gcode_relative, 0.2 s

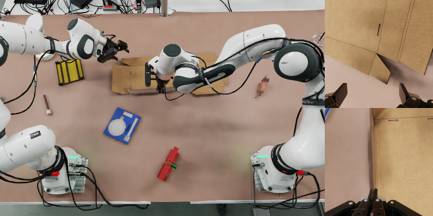R 390 46 48, -1 21 -98, 100 3 0, 4. L 619 263 47, 13 -48 -87, -24 84 -49, 89. Camera -91 14 1037, 34 1 -94, 0 -100 -1

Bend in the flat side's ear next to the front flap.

T1 G91 G1 X0.0 Y0.0 Z0.0 A0.0 B0.0 C0.0 S0.0
T2 G91 G1 X0.4 Y-0.2 Z0.4
